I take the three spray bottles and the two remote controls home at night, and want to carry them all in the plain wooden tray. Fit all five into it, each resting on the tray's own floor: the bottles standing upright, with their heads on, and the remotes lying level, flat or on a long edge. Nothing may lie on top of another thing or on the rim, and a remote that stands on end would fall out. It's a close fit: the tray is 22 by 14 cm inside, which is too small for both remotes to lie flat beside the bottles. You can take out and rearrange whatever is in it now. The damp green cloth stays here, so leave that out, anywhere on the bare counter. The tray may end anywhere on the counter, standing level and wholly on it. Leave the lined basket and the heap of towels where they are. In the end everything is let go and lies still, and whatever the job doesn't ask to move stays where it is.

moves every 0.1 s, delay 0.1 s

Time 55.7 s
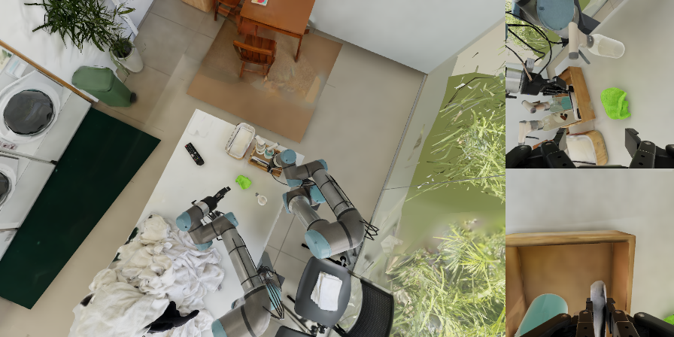C582 R528876311474597501457489410018 L467828269553570547447571453073

R500508499
R500506499
R500505499
R500503499500500500514
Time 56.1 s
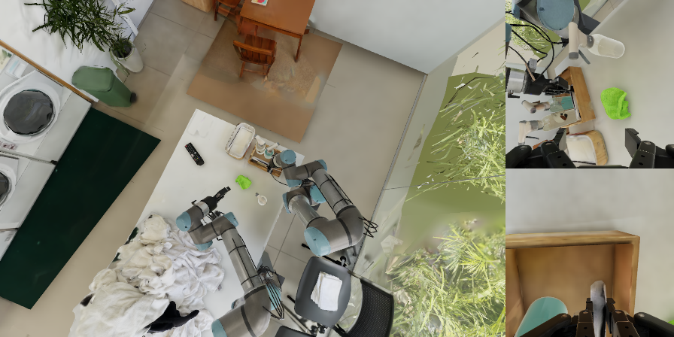C582 R528878311474596501457489411018 L467828269553570547447571453073

R500503499500500500506
R500502499500500500506
R501502499500500500506
hold
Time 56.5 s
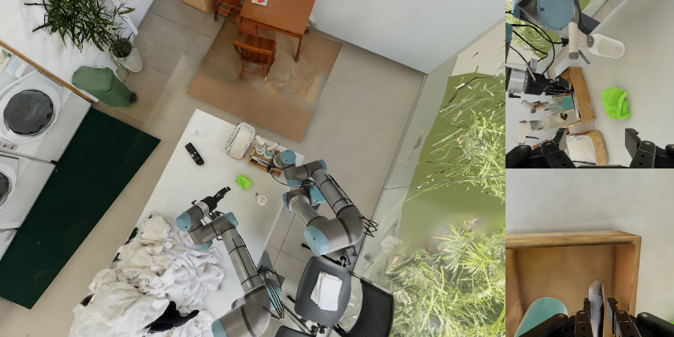C582 R528878311474596501457489410024 L467828269553570547447571453073

hold
R505481499
R509462500
R508443500
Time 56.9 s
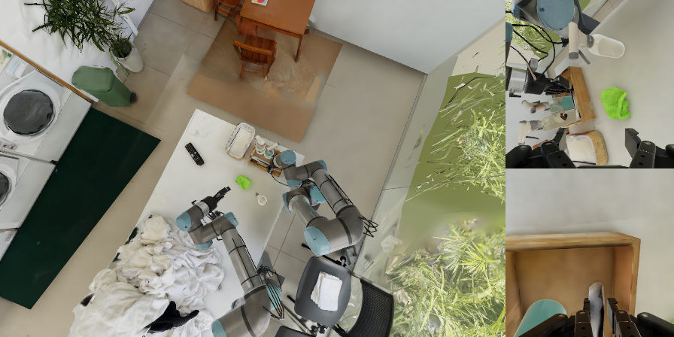C582 R528878311474597501457489410023 L467828269553570547447571453073

R506430501
R504423500
R502420500
R501418500
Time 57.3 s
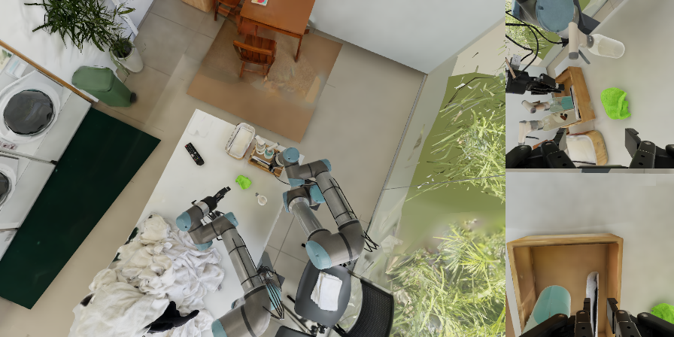C582 R530863311474597501457489411023 L467828269553570547447571453073

R500418500
R500437500
R500456499
R500474499
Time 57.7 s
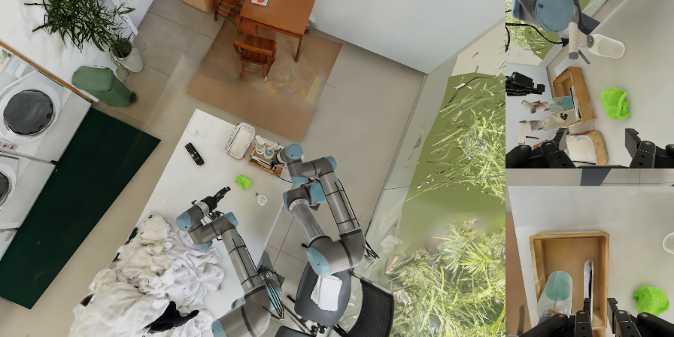C582 R530845311474597501457489411023 L467828269553570547447571453073

R500486500
R500492500
R500495500
R500497500
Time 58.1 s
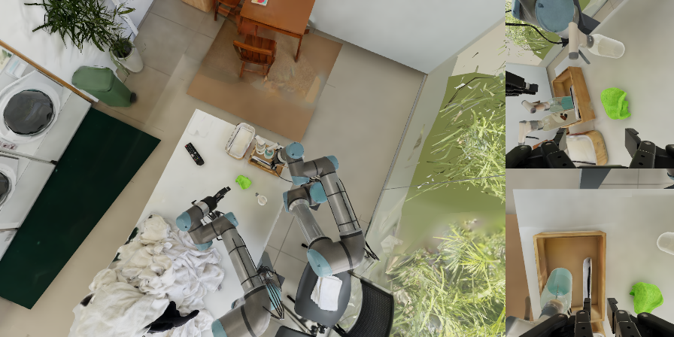C582 R530841311474597501457489411023 L467828269553571547447571453073

hold
hold
hold
hold
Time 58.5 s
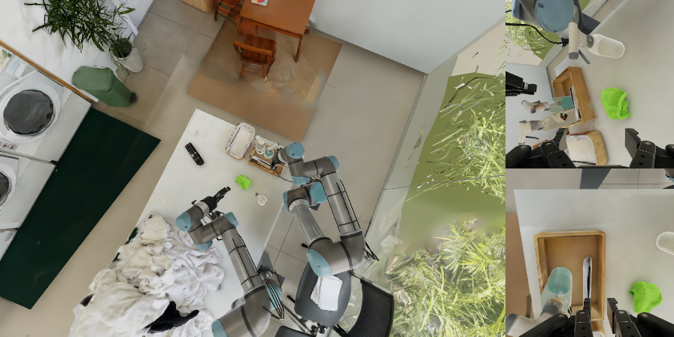C582 R530840311474596501457489410023 L467828269553571547447571453073

hold
L497501503
L491504511499500502500
L480508523497500505500
L467513539496500509500
L455520553494500513500
L444527567492500517500
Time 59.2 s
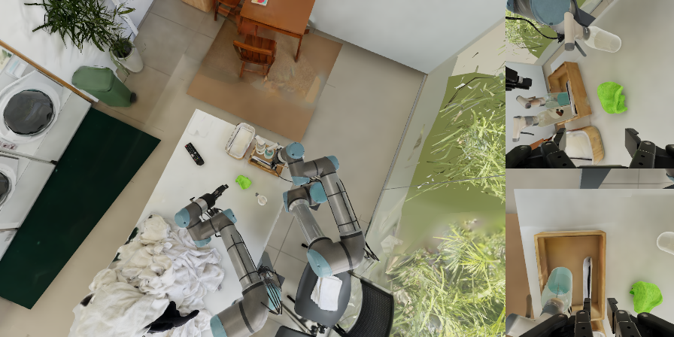C582 R530840311474596501457489410023 L463830273550573546445568452073

L434534577491500520500
L427541585490501523500
L422547589489501525500
L420552591489501526500
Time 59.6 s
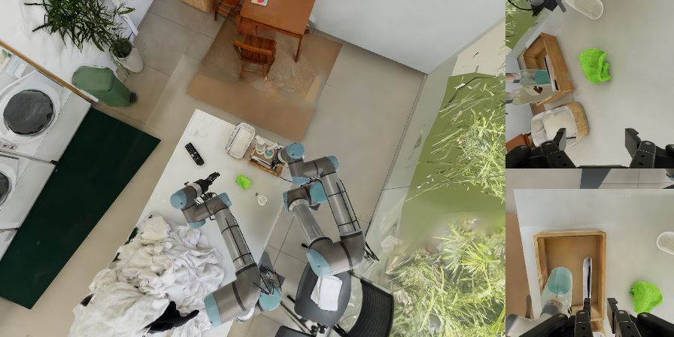C582 R530840311474596501457489410023 L450837288540582541437557448073

L439541569491501520500
L440543567491501521500
L441546564491501521500
L439550565490501523500
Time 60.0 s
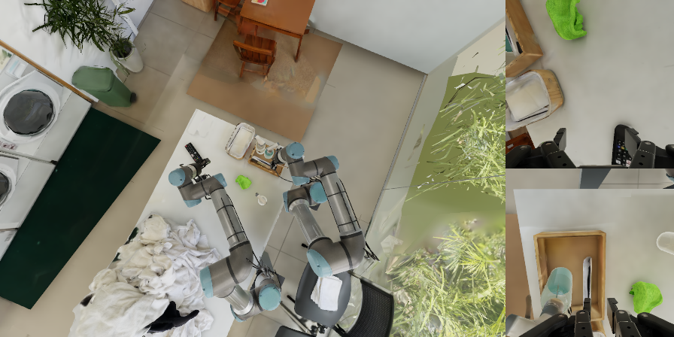C582 R530840311474596501457489410023 L431849310521592533426537444073

L439553563490501524500
L443553558490501523500
L449549550491501521500
L457543541492501519500
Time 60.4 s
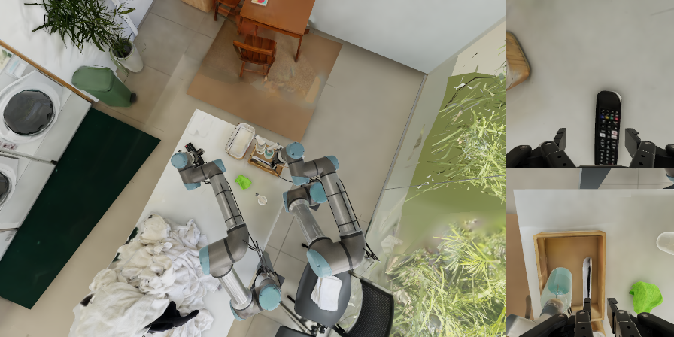C582 R530840311474596501457489410023 L419860323505597526421520442073

L466535531493501515500
L476525522495501511500
L486516514497501507500
L492509508498501504500
